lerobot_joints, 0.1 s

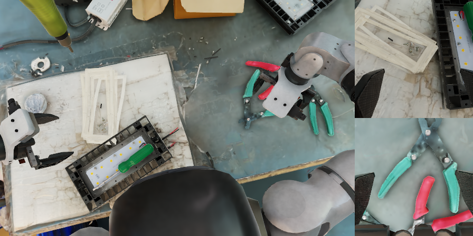R joints -72 -85 86 17 14 -44 71, 207 -250 47, -21 20 -96, 74 67 -2, 82. L joints -46 100 -64 7 -62 -10 -69, 229 214 93, 12 -73 -68, -96 -27 11, 82. Camera 93 0 663, 20 -5 -98, -23 -97 0
{"right_j1.pos": -71.8, "right_j2.pos": -84.6, "right_j3.pos": 86.1, "right_j4.pos": 17.2, "right_j5.pos": 14.1, "right_j6.pos": -44.4, "right_j7.pos": 71.0, "right_grip.pos": 100, "left_j1.pos": -46.4, "left_j2.pos": 99.9, "left_j3.pos": -64.2, "left_j4.pos": 7.1, "left_j5.pos": -62.1, "left_j6.pos": -9.5, "left_j7.pos": -69.1, "left_grip.pos": 100}

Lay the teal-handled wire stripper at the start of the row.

{"right_j1.pos": -72.4, "right_j2.pos": -83.9, "right_j3.pos": 85.9, "right_j4.pos": 15.0, "right_j5.pos": 17.4, "right_j6.pos": -39.5, "right_j7.pos": 71.2, "right_grip.pos": 100, "left_j1.pos": -46.4, "left_j2.pos": 99.9, "left_j3.pos": -64.2, "left_j4.pos": 7.1, "left_j5.pos": -62.1, "left_j6.pos": -9.5, "left_j7.pos": -69.1, "left_grip.pos": 100}
